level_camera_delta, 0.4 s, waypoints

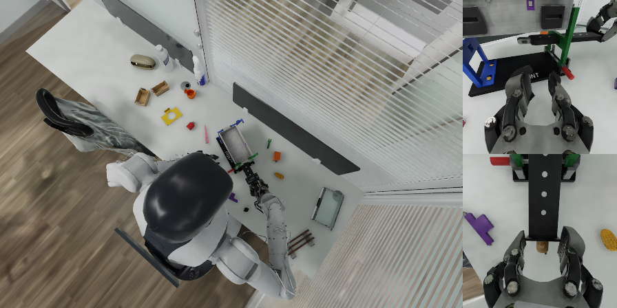R 144 1231 95, -25 82 52, 88 -2 47, 57. L -75 1243 238, 99 0 17, 17 -2 -98, 25. Camera 1312, 1 98 22, 100 -1 0

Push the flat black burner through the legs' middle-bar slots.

R468497563502500501459 L500500500500500500499
